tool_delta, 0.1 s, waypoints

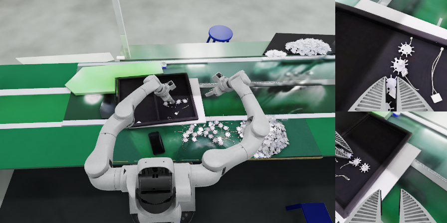R 295 1117 843, -33 87 37, 73 0 68, 38. L 37 1224 848, 38 90 21, 51 -1 -86, 21. Camera 1273, 0 85 52, 100 0 0

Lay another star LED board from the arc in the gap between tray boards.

R500500500500500500501 L497499504500500502494
